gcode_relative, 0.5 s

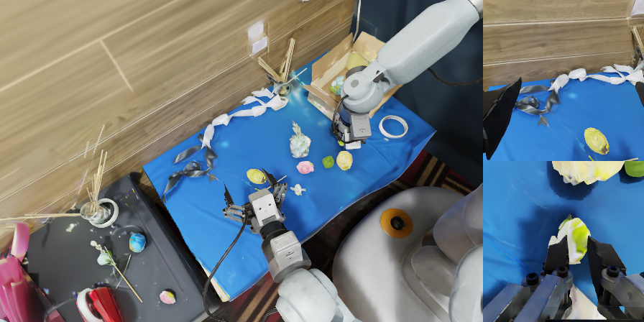R 407 -50 35, 3 -14 -99, 59 80 -10, 15. L 421 341 277, 93 -24 -27, -25 -97 -1, 92. Camera 192 471 897, 38 -22 -90, -61 -79 -6

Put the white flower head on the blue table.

T1 G91 G1 X-0.3 Y-0.3 Z-8.2 A0.1 B0.3 C0.1 S42.0
